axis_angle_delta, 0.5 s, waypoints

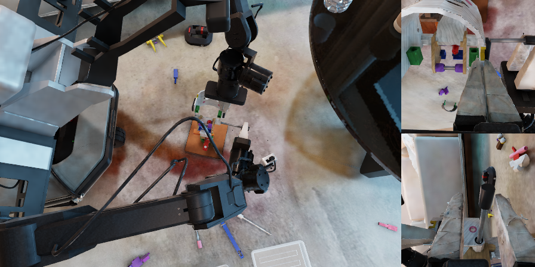R 431 -13 199, 23 96 -16, -1 -16 -99, 28. L 364 25 266, -4 -16 -99, 97 -23 0, 4. Camera 298 -308 987, 0 33 -94, 100 0 0

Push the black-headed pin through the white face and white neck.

right position: 1.0 -0.2 0.1; rotation: 0.17 0.93 0.33 0.4; gripper: 2.8
left position: 0.0 0.0 0.0; rotation: -0.49 -0.81 -0.31 0.6; gripper: 0.0
